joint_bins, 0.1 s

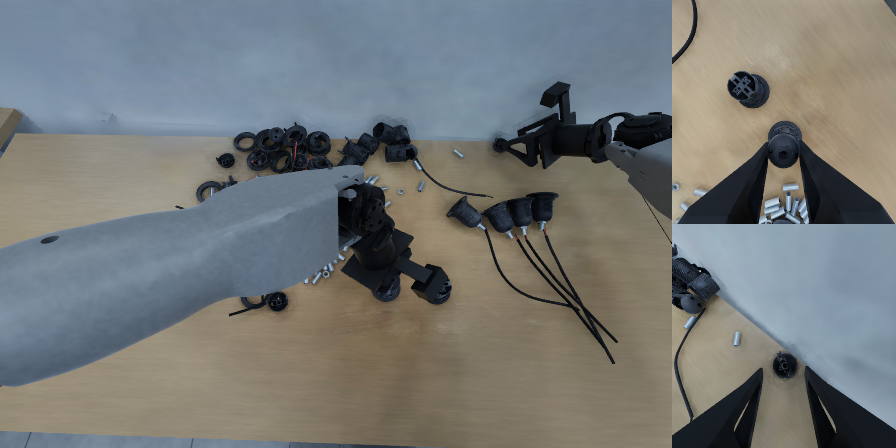R joints -28 -30 39 56 -22 -15 30, 715 -225 51, 55 50 -67, 67 -74 0, 49. L joints 32 41 -74 -96 -16 11 61, 387 44 55, -19 -36 -92, -83 55 -4, 36. Torso joints -171. Base. Head 0 62. Camera 247 121 573, 42 4 -91, 8 -100 -1

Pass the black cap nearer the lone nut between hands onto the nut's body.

127 130 129 124 129 129 128 142 128 128 128 128 128 128 128 63 128 128 128 128 128 128
